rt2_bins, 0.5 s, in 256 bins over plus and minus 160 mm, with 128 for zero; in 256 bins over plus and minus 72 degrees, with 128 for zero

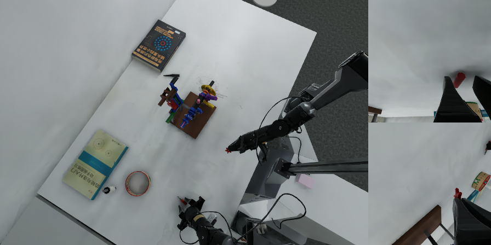R 198 55 91, 45 53 -72, 15 75 65, 4. L 254 351 17, 49 -9 -87, 18 98 0, 35. Camera 321 237 876, 13 -22 -97, -87 -49 0

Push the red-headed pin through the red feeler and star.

0 128 128 128 128 128 128 255 128 128 128 129 128 128 255
